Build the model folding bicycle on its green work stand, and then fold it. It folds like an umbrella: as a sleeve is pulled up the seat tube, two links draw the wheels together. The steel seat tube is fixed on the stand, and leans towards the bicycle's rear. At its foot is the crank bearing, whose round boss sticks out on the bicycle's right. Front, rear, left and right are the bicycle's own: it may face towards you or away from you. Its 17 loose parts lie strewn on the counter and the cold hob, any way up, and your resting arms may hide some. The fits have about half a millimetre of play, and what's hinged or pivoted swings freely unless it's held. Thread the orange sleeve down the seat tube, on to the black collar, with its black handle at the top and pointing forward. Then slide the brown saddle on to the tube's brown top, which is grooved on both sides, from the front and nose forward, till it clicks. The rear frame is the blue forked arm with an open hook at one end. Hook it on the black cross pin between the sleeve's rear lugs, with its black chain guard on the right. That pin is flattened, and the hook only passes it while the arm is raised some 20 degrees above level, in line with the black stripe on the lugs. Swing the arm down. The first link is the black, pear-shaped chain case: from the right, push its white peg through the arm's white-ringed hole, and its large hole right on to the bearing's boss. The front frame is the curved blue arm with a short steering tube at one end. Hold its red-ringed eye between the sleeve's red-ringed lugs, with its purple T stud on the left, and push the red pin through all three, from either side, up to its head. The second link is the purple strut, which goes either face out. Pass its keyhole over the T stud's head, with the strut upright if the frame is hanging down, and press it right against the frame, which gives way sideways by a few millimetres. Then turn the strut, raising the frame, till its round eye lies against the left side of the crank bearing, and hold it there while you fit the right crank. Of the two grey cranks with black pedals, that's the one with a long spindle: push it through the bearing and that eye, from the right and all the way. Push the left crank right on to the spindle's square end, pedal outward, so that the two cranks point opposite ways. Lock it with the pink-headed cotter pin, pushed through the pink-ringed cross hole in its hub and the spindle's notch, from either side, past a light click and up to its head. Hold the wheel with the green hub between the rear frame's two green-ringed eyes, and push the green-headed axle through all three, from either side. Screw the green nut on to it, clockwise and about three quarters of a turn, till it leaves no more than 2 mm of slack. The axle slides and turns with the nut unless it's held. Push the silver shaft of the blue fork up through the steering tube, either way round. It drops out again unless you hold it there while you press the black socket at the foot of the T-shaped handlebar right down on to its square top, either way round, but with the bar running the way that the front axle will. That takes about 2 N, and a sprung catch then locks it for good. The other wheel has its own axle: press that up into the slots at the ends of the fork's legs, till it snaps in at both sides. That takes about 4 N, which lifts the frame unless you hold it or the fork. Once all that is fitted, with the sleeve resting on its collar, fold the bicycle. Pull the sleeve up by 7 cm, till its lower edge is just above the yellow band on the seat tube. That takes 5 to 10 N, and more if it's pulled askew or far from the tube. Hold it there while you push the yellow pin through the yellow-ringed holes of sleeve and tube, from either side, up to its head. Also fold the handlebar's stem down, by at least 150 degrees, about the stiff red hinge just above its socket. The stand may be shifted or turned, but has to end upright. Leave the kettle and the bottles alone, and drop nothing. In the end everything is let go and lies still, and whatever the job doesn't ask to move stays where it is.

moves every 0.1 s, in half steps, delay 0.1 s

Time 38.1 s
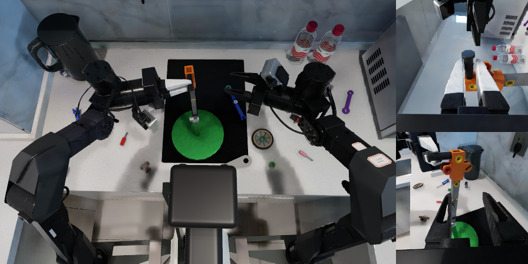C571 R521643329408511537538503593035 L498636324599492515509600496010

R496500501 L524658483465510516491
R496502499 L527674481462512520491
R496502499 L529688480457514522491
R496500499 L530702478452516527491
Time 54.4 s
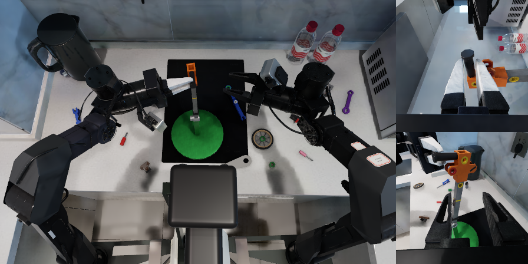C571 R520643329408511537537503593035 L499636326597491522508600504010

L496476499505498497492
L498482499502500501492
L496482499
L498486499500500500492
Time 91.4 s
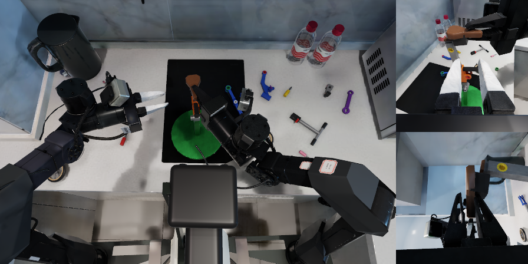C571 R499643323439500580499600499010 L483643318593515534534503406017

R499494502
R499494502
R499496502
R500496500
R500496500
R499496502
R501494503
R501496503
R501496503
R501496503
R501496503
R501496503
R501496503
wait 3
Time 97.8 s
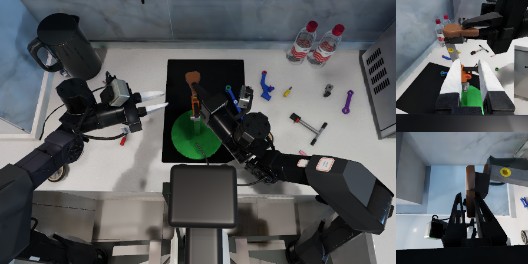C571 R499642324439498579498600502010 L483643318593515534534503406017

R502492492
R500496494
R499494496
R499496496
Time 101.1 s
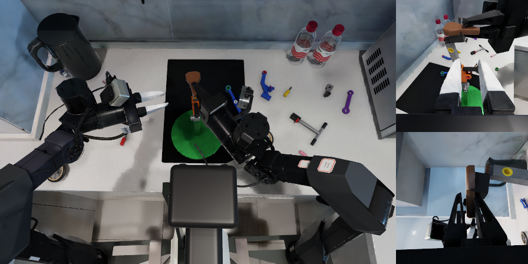C571 R499641324441499580499600501010 L483643318593515534534503406017

R500512506
R498506506
R500502506
R502502507
R506504508
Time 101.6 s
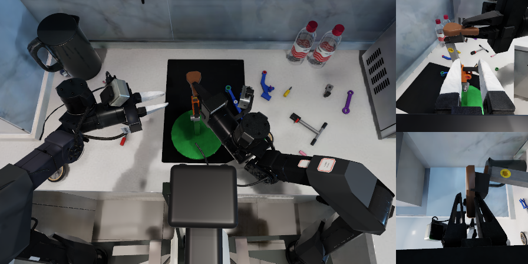C571 R499642325440499580499600501010 L483643318593515534534503406017

R510506509
R507512511
R503516509
R505512510
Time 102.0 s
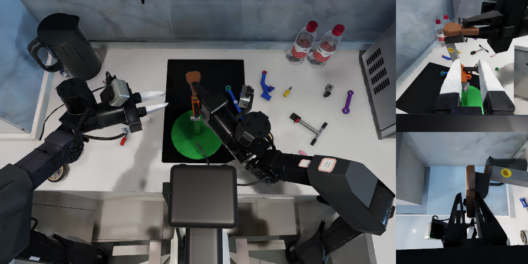C571 R499642325439498579499600501010 L483643318593515534534503406017

R505512510
R505512512
R505512510
R505512510
R505512510
R505512510
R505512510
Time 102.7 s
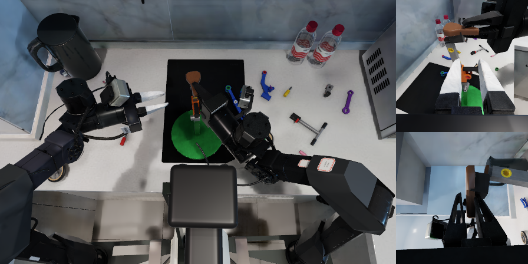C571 R499642325439498579498600502010 L483643318593515534534503406017

R503512509
R503510509
R502508507
R503508505
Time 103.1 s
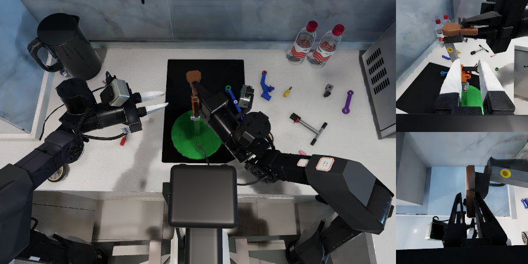C571 R499642325440497580498600502010 L483643318593515534534503406017

R503506503
R504504501
R504504501
R501500498
R497498495
R494494492497500497492
R493490489
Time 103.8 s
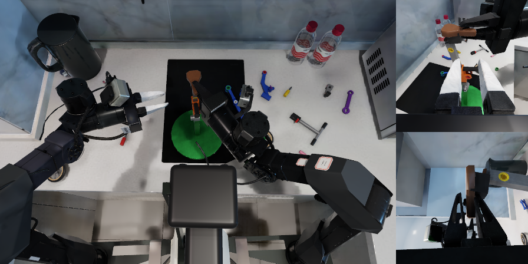C571 R499642326441498580499600501010 L483643318593515534534503406017

R493492489
R493496489
R493498496
R495500503
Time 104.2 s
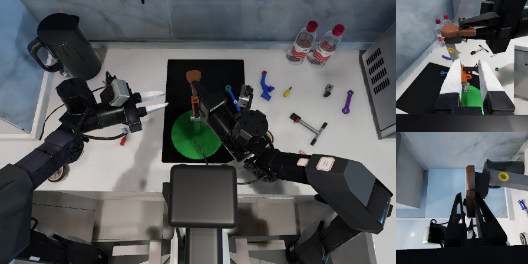C571 R499642326441500581500600500010 L483643318593515534534503406017

R492498504
R495500509
R494500511
R494500506
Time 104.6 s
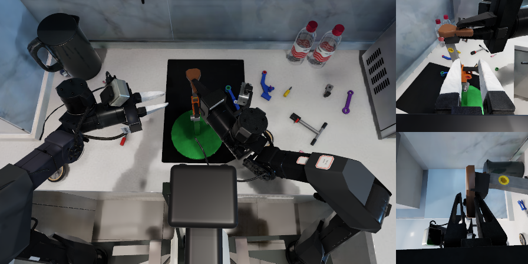C571 R499643327441500581500600500010 L483643318593515534534503406017

R494500506
R493500508
R494500506
R496498501
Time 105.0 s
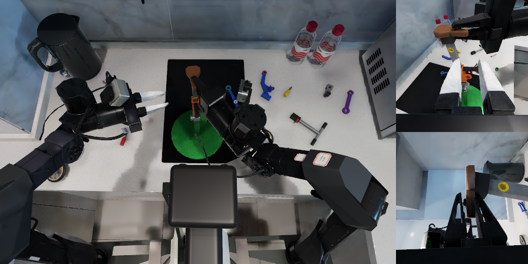C571 R498643330441500581500600500010 L483643318593515534534503406017

R495498496
R495498496
R495498496
R495498496
R495496494
R495496494
R495496494
R495496494
R495496494
R495496494
R497498497
hold
R500500500500500500514
R500500500500500500510
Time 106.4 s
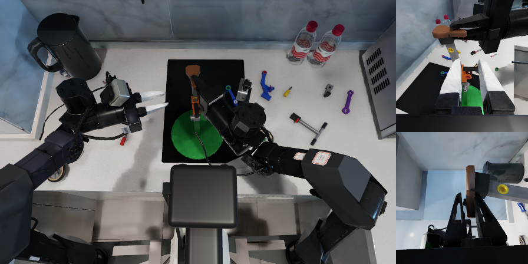C571 R498643330441500581500600500011 L483643318593515534534503406017

R501496498500500500507
R501494496
R505494491
R509494486
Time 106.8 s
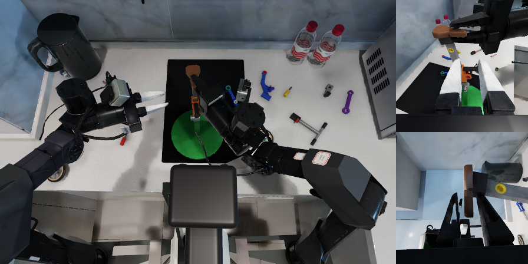C571 R498644330441502581501600499019 L483643318593515534534503406017

R521494481503502499500
R529494482504502495500
R544492506507508483500
R557490533509514471500
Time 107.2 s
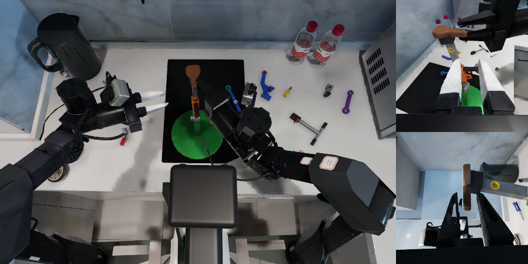C571 R502644328442503581505600500019 L483643318593515534534503406017

R566506569508518454510
R568514591507518444510
R555544593500510435506
R537574587491500428500
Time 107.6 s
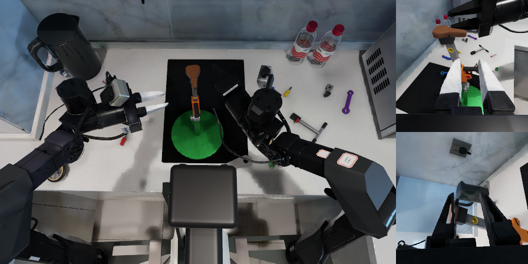C571 R514646340454517587540592503028 L483643318593515534534503406017

R522614576480488422500
R515634566474482423500
R518648550469476427500
R526650538465470430500
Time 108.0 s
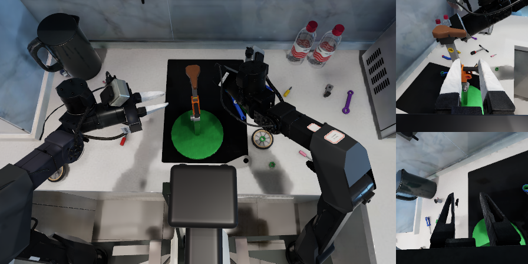C571 R518669353464551578582557501028 L483643318593515534534503406017

R543648522462466435500
R553646512459462439500
R563638495456460446500
R566630483454460454500
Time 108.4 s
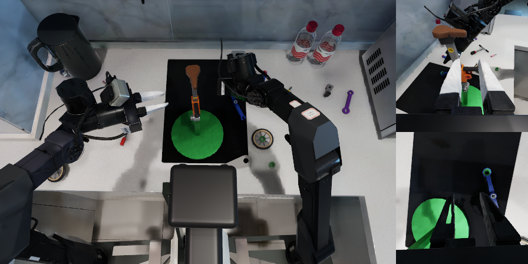C571 R527697355478583551597516517028 L483643318593515534534503406017

R562602478458466466500
R553578479465472476500
R532546485479484487500
R519524493489492494500
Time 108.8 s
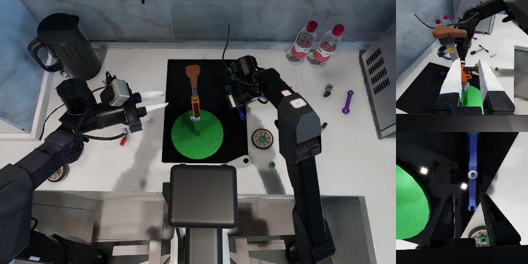C571 R538717349490597522593501537028 L483643318593515534534503406017

R504506499
hold
hold
hold
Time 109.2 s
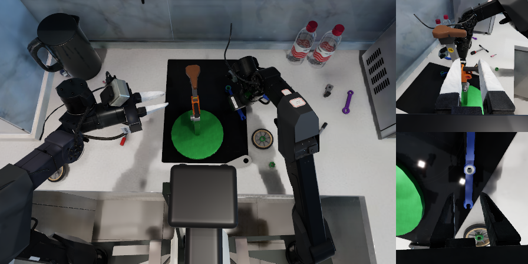C571 R539718349491598519592501540028 L483643318593515534534503406017

hold
R500514506503500499500
R501528509
R499548508501502496500
R499562510
R497558510501500496500
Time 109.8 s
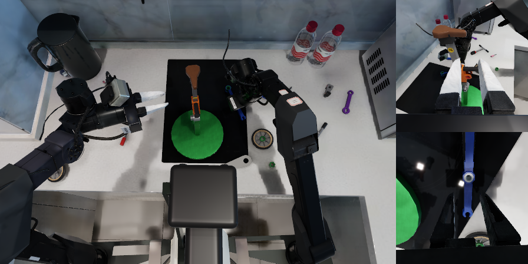C571 R539724351492597521592499540028 L483643318593515534534503406017

R500548506
R499528504
R499516504
R501506503
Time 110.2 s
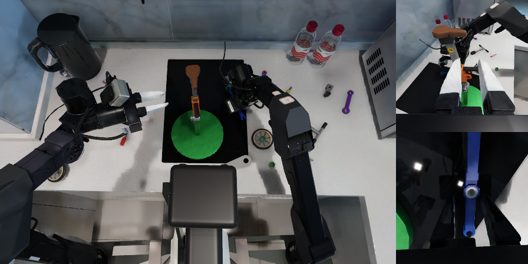C571 R538732352493598521592498539028 L483643318593515534534503406017

R501504503
R501500503500500500472
R502500501500500500472
R502500501500500500485
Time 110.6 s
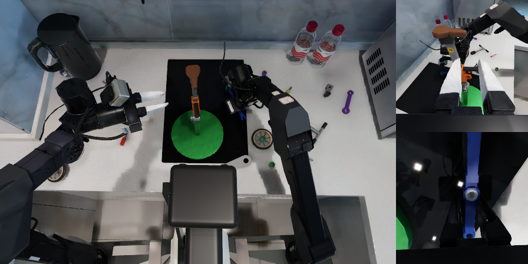C571 R538732352493597521592498539014 L483643318593515534534503406017

R500500500500500500490
R500500500500500500490
R500500500500500500490
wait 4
R500492500 L499512508490498499500
R497482501 L499522516478494497500
R490466505505502506490 L500548532456488494500
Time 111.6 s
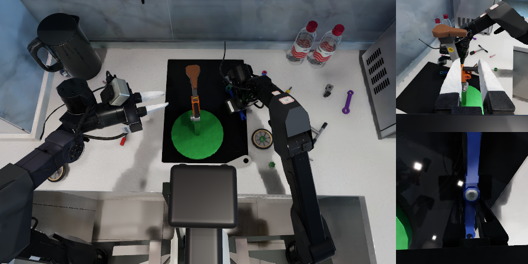C571 R539732352493598520592498539012 L483643319593515534535499406017

R482454509505504510490 L499566542439482493500
R457446522510512528490 L499586548429478492500
R435438540516520543490 L499594550425474491500
R410434553520524563490 L498580539441478494500
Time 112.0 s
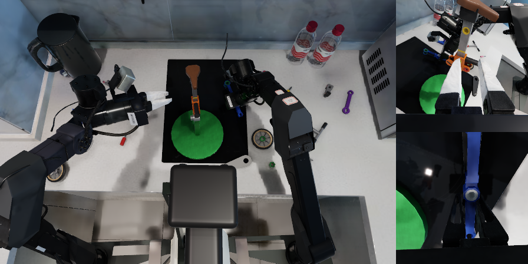C571 R534725355482595524594510533012 L484655326590524537544457421017

R389430559521524580490 L497562529457484497500
R386412548516516589490 L497532516477492499500
R390400535513508592490 L495512509492496499500
R406380512509496591490 L496502505
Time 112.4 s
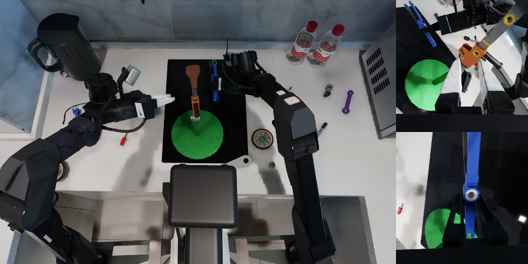C571 R513710366438568539578559521012 L484666331587533537549438439017

R417368491508484588490 L495500503
R439366462504470579490 L495500503
R454372441505462571490 L497498503
R474398435505462552490 L497500503
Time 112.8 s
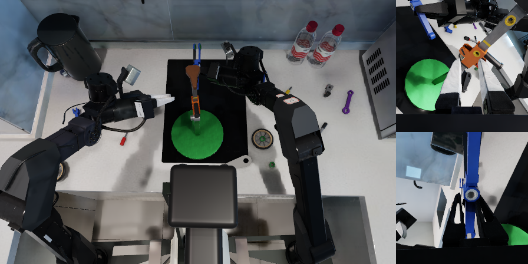C571 R498685362406518528526592528012 L483666331587533538550437440017

R488422433506464535490
R492452451504476520490
R495470469505486512490
R495484482501492504490
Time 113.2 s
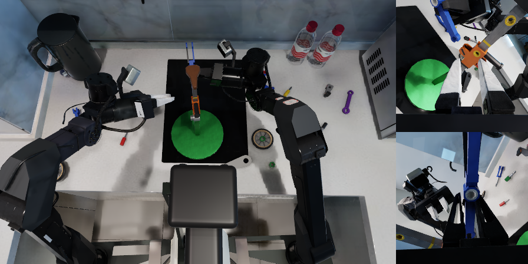C571 R496672352400496508499595533012 L483666331587533538550437440017

R497490491
R495490494
R495490494
R495492494
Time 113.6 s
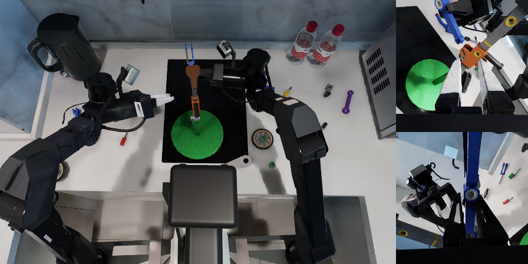C571 R496671351400495506497595532012 L483666331587533538550437440017

R495492494
R495492494
R495492494
R495492494
R497492495
R499494497
R499494497
R497494497
R497496497
R499496497
R499496497
R497496497
R497496497
R497496497
R499496497
R499494497
R499496497
R499496497
R499496497
R499496497
R499496496503502503490
R499496496
R499498496
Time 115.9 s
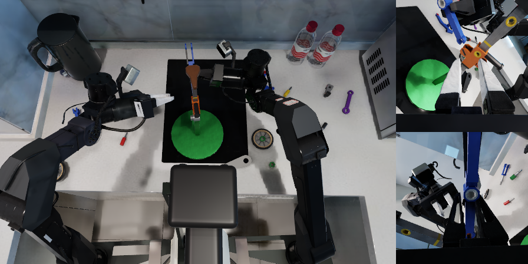C571 R496670350400494506496594534012 L483666331587533538550437440017

R499498496502502501490
R499496497
hold
hold
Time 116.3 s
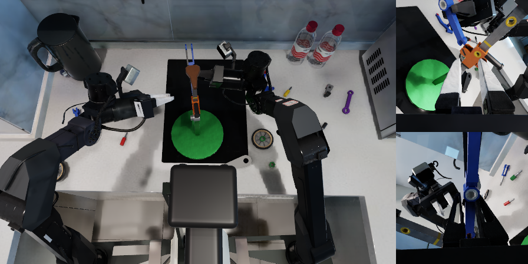C571 R496670350400493507496594534012 L483666331587533538550437440017

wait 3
R503500499
R504504499
R503504499
R501502498
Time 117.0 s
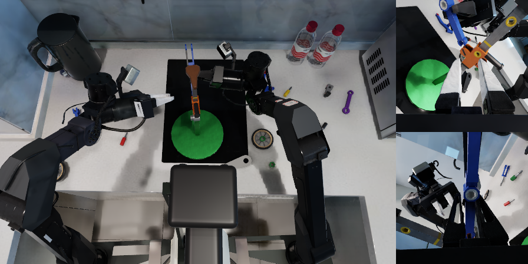C571 R496670349400493507496594535012 L483666331587533538550437440017

R499502497
R499500496
R501502498
R504504499
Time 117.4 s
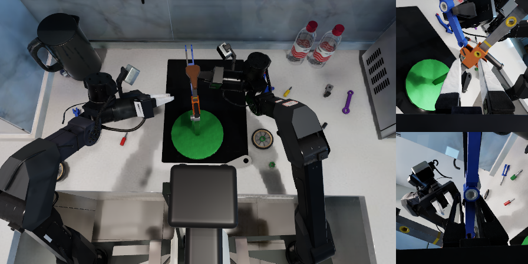C571 R496670349400493507496594535012 L483666331587533538550437440017

R503502499
R501502498
R499500497
R497502497
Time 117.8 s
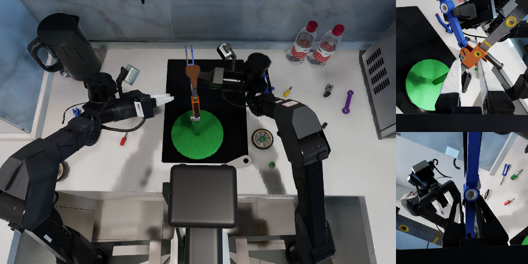C571 R496671349400493507496594535012 L483666331587533538550437440017

R497504497
R497508497
R501506492
R504506487
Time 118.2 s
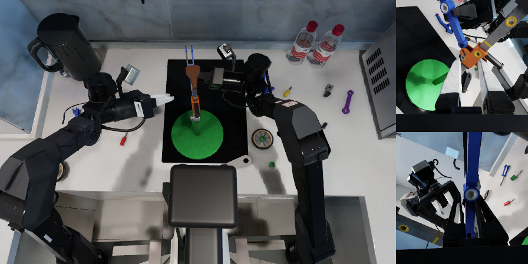C571 R496671348401493508496593535012 L483666331587533538550437440017

R505506485
R500508485
R500506485
R500504487
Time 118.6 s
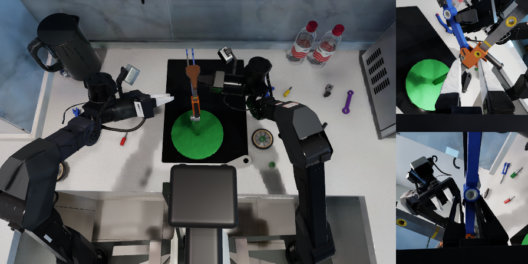C571 R496672346401493507496594535012 L483666331587533538550437440017

R500502494
hold
hold
hold
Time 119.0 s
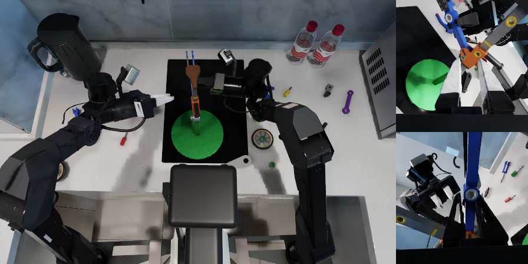C571 R496672345401493507496594534012 L483666331587533538550437440017

R500508500485498500490
R501514504471498497490
R501524504451498495490
R501530504437498493490
R499532502433498492490
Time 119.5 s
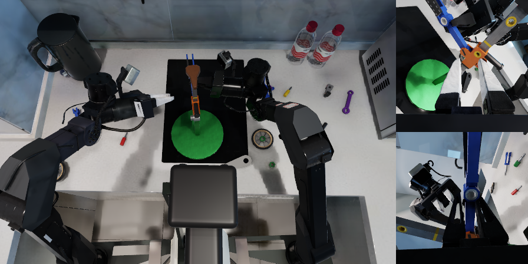C571 R496675346400497508498600510012 L483666331587533538550437440017

R500532500433498492490
R501530496435500492490
R502526492435500492490
R502524488435500492490
